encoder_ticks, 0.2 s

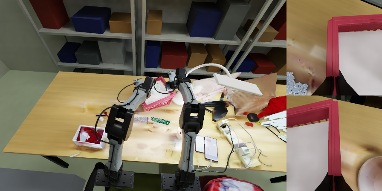R joints 1 133 122 -41 -20 -13, 595 -118 149, 57 34 -74, 39 -91 -12, 3. L joints -19 114 93 -34 -24 -38, 504 80 154, 63 22 -74, 41 -91 8, 3. Camera -118 40 878, 64 2 -77, 6 -100 3
2055,3566,3441,1579,1822,1898,3,1832,3342,3104,1666,1771,1621,3

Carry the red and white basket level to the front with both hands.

2058,3562,3464,1587,1810,1898,0,1834,3332,3114,1674,1753,1624,0
